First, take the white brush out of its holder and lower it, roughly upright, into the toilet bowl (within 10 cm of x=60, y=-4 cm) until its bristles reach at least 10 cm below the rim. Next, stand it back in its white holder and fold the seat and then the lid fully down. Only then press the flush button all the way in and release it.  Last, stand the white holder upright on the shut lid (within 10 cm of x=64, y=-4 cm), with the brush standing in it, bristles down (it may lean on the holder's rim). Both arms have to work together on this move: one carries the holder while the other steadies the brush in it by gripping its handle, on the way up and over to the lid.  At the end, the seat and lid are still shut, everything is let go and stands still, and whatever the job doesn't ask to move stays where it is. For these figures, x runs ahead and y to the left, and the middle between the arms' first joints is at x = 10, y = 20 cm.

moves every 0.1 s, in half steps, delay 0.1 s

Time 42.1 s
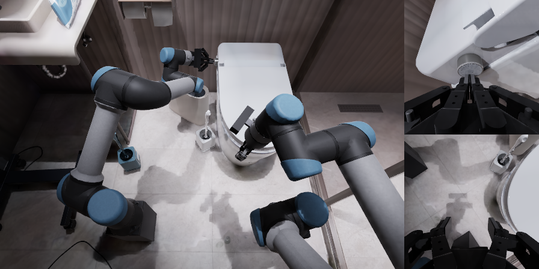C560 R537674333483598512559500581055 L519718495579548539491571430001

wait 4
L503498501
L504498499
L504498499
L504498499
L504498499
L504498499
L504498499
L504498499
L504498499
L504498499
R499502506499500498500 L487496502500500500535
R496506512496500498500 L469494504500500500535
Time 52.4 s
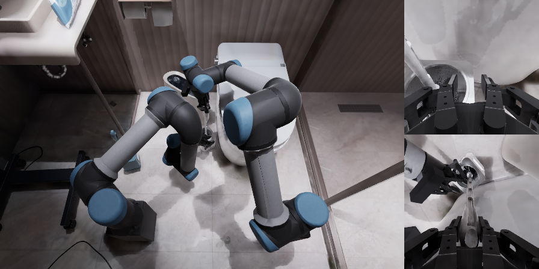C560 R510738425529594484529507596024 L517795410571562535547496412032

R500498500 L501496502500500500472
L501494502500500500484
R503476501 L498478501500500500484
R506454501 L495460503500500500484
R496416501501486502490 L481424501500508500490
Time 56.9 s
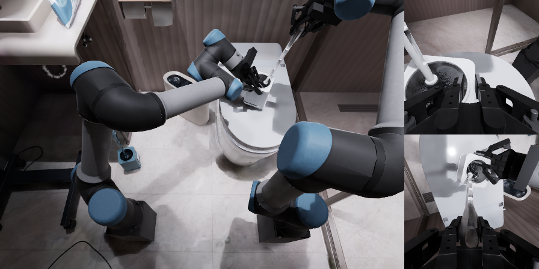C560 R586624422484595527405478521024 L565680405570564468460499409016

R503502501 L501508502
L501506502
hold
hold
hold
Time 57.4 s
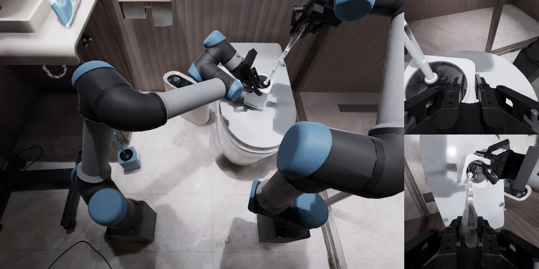C560 R587624422484595527405478521024 L566681405570564468459499409016

hold
L500496500
L500496500
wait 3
R500502500 L500500500501500502490
R500504500 L500502500501500504490
R500506500 L498504501500500507490
R500508500 L499504498498500508490
R500508500 L499504498500500510490
R498510501 L499506498498500511490
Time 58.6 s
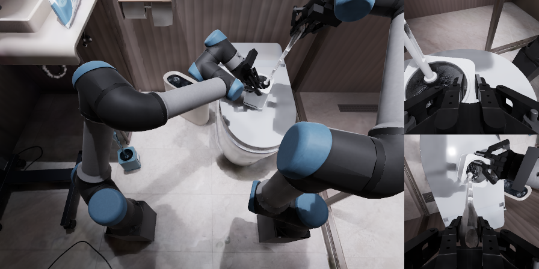C560 R587625422484595527405478521024 L565682405569565468459498409016

R498510501 L500506500500500510490
R498512501 L500506500500500510490
R500510500 L500504500498500508490
R500510500 L500506500
R499510498 L500508500
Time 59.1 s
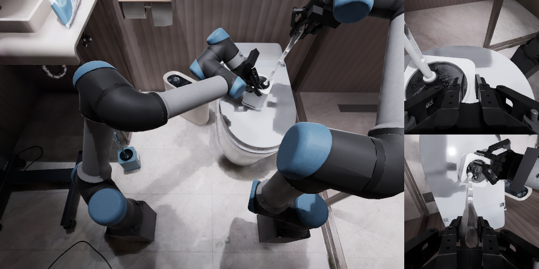C560 R587626422484595527405478521024 L565682405565568467460495409016

R499510498 L502510499
R499510498 L502512499
R499512498 L502514499
R500512500 L502514499
R498512501 L500516500
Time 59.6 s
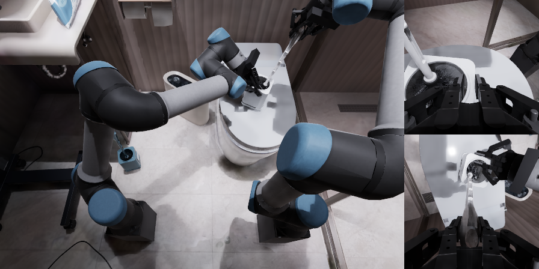C560 R587627422484595527405478521024 L565683405565569467460494409016

R498510501 L500514500
R500508500 L500514500
R499506498 L500512500
R499504498 L500512500
L500510500
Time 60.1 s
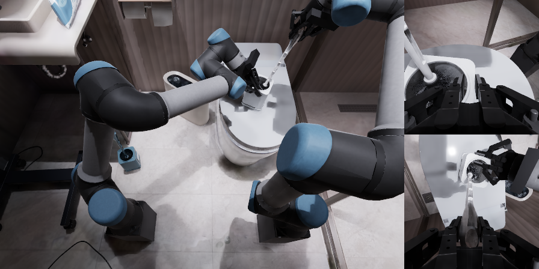C560 R587628422484595527405478521024 L565683405565569467460494409016

L500508500
L499506498
L499506498
L499506498
R500500500500500500536 L499506498500500500518
R500500500500500500536 L499506498500500500518
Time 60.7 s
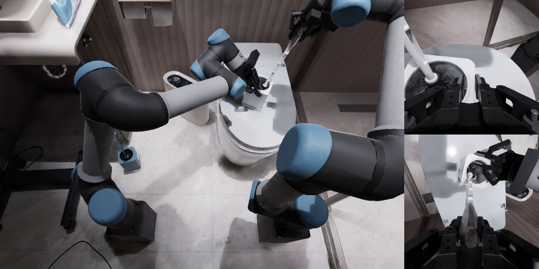C560 R587628422484595527405478521024 L565684405565569467460495409016

R500498500500500500536 L499506498498500501518
R500498500500500500536 L499506498498500501518
R502480496500500500535 L489494502499500503517
R504464492500500500520 L481480508
R510428483500500500505 L468462514
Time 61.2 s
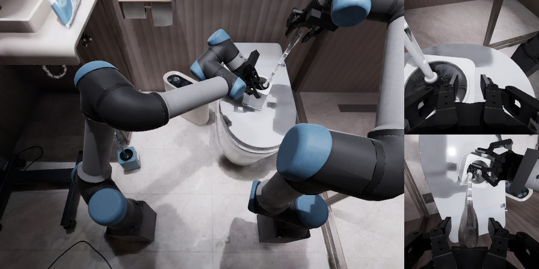C560 R587628422484595527405478521058 L565684405564569467460494409034

R516398474 L459442521
R520376469 L444416528
R524362467 L434394535
R523372470 L425378539
R521388474 L419370541
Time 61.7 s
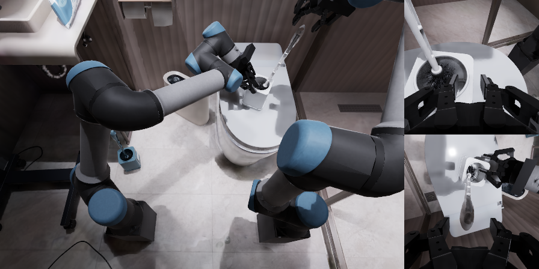C560 R589613418484595527405478521060 L559678408563570467460493409034

R515422480 L428380537
R511450488 L438394530
R508474494 L456420520
R506488498 L472444512
R506496501 L483460507
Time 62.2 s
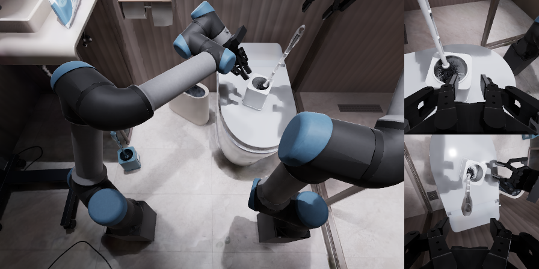C560 R590601415484595527405478521060 L549664413563570467460493409034

R504498502 L489472502
R504500502 L494478502
L496480501
L497482499
L497486499
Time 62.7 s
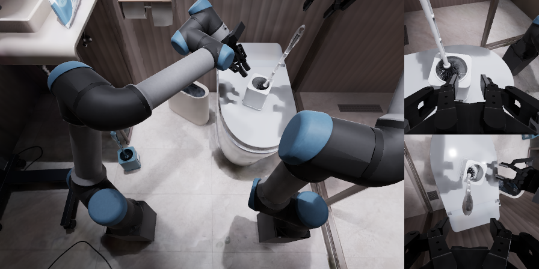C560 R591601415484595527405478521060 L548661414564570467460494409034

L500492500
hold
hold
L500504500
L500504500
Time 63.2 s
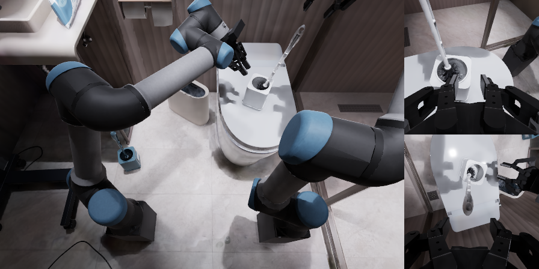C560 R591601415484595527405478521060 L548659414564569467460495409034

L500504500
L500504500
L500504500
L500504500
L500504500
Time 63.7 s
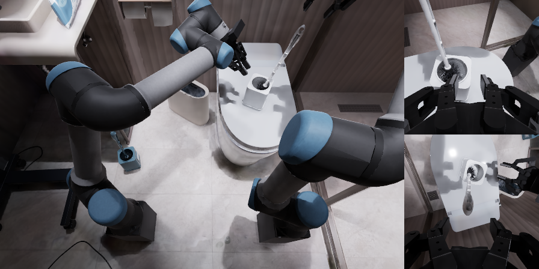C560 R591601415484595527405478521060 L548659414564569467460495409034

L500504500
L500504500
hold
hold
hold
